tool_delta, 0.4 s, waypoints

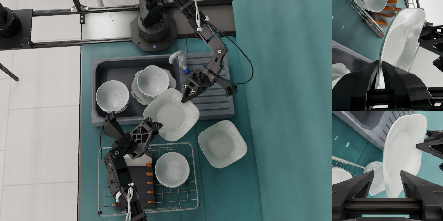R -32 1011 234, 55 64 53, 43 -77 47, 42. L 67 1024 342, -53 61 -59, -40 -80 -45, 3. Camera 1275, 0 96 29, 100 0 0

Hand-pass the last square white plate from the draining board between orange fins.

R502498507500500498479 L500500500500500500497
